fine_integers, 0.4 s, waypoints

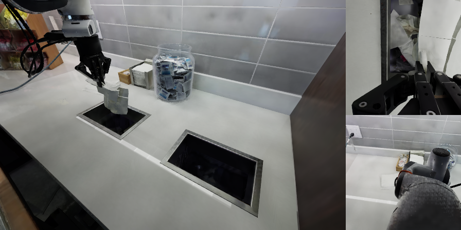R 493 -65 163, 1 0 -100, 100 8 1, 9. Camera 227 -578 403, 66 43 -61, 56 -83 2
49299,-6482,16318,21284,23033,143,896

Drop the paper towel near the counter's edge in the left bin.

50372,-6709,5481,21647,22763,-5,16
